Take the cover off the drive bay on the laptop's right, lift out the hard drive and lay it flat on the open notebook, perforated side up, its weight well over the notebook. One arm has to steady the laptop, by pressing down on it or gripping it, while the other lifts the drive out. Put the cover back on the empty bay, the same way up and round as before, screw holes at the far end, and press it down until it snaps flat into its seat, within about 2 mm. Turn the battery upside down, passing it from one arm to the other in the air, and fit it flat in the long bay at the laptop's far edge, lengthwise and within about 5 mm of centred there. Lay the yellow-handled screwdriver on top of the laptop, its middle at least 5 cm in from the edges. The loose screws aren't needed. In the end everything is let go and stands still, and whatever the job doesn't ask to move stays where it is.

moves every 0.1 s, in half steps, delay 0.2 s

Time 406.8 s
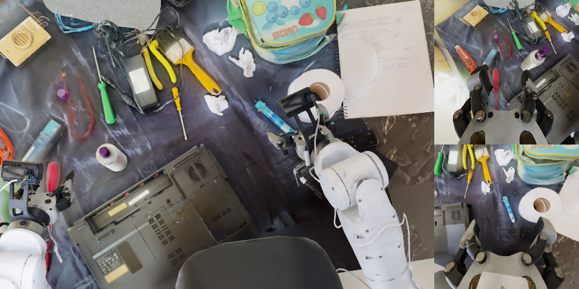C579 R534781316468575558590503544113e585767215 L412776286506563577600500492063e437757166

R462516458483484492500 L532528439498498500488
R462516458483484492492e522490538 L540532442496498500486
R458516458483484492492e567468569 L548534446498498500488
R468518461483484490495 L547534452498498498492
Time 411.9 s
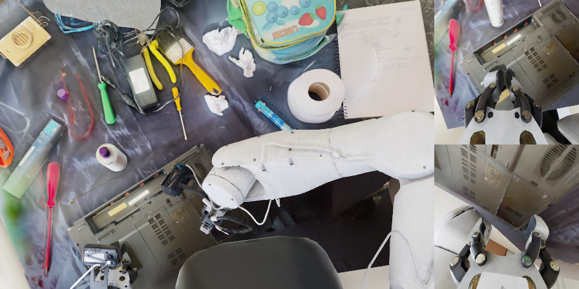C579 R494801267485596477552527581090e570697287 L442801250503564577600500496000e460723134

R505500513e437420486
R505500513e434422479
R505500513e440436480
R503500512
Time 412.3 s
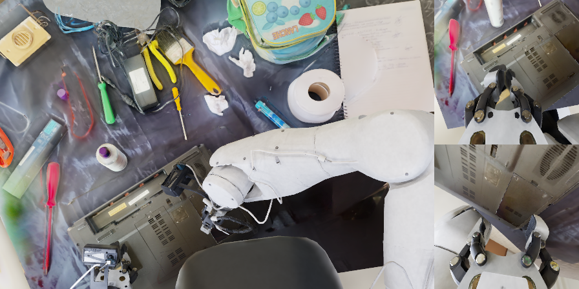C579 R495801267486596477552527581090e561685285 L442801250503564577600500496000e460723134

R501500506
hold
hold
hold
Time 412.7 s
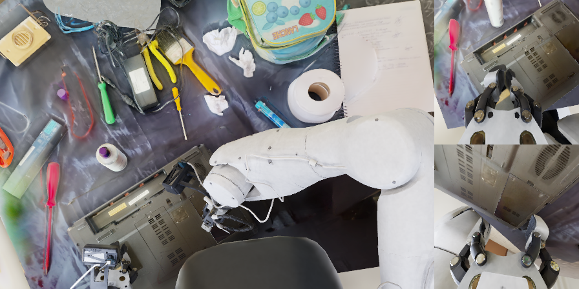C579 R495801268486597478553526580090e557680284 L442801250503564577600500496000e460723134

hold
hold
R500506502500512500500 L502516504
R500512504500524500500 L503534508
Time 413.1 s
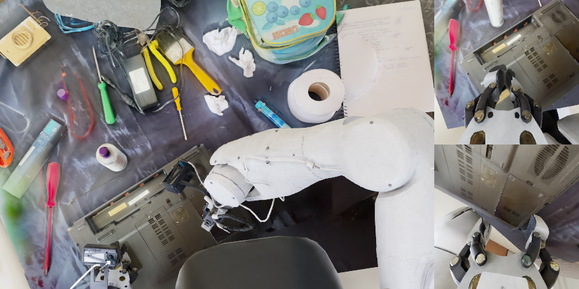C579 R495801268485597478554526580090e556679284 L442801250503564577600500496000e460723134

R504516502500530500500 L501528510
R504516500500530500500 L499516506
R504514500498530500500 L500512504
R502514502498530500500 L500514504
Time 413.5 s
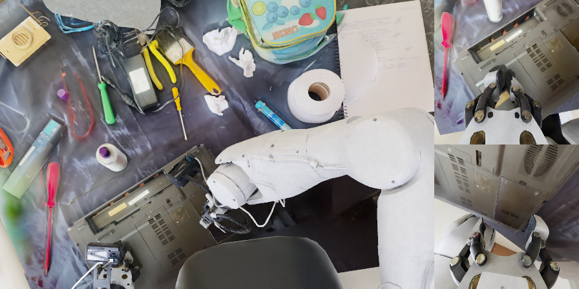C579 R496803269482597483568525568090e558681284 L443806250503565576600500497000e459726135

R502514502498530500500 L500508504
R502514500498530500500 L500508498
R502514500500518500500 L500508496
R500514498 L500508496
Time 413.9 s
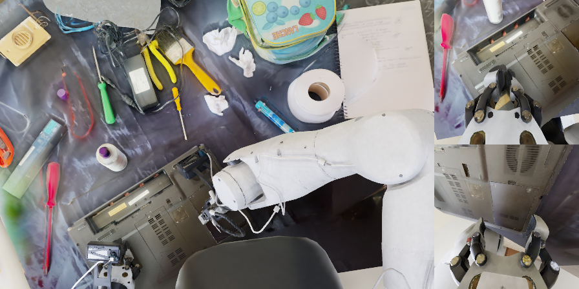C579 R496806270479597486582525552090e561685286 L443807251503563577600500497000e459727136

R500512498 L500508496
R500514500 L500508496
R494508497 L500508496
R489504493 L500508496
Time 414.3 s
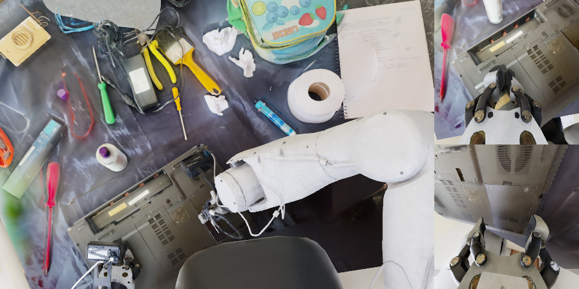C579 R496809270478597487583525550090e562688286 L443807251503563577600500497000e459727136

R485502490 L500508496
R485502490 L500508496
R489502491498500502495 L500508496
R491500493498500502495 L500508496
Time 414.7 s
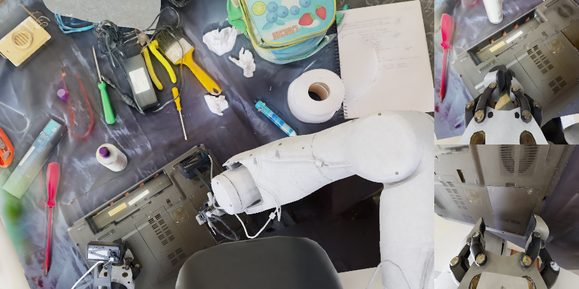C579 R495809269479597488583525550091e561688286 L443807251503563577600500497000e459727136

R491496493498500504495 L500508496
R491490491498500504506 L500508496
R491486491 L500508496
R489482491 L500508496
